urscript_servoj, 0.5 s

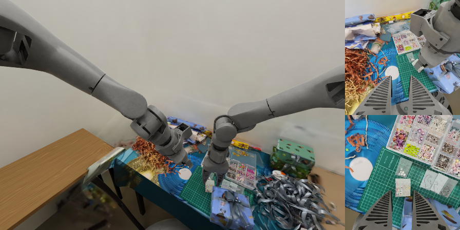R joints 32 -38 -136 -102 167 -16 -48, 302 -162 50, 2 0 -100, -15 -99 0, 54. L joints -49 30 138 -126 -125 12 28, 313 -36 175, 33 -37 -87, -74 -67 0, 45. Base. Camera -118 25 675, 86 0 -51, 0 -100 0
servoj([0.5644, -0.6691, -2.3777, -1.7863, 2.9184, -0.2841, -0.8387]) # right
rq_move(141) # right
servoj([-0.8569, 0.5208, 2.4139, -2.2052, -2.1878, 0.2128, 0.4822]) # left
rq_move(159) # left
set_base([0.000, 0.000, 0.0000])

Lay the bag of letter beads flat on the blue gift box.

servoj([0.4991, -0.6650, -2.3493, -1.7548, 2.8717, -0.2813, -0.8265]) # right
rq_move(139) # right
rq_move(158) # left
set_base([0.000, 0.000, 0.0003])
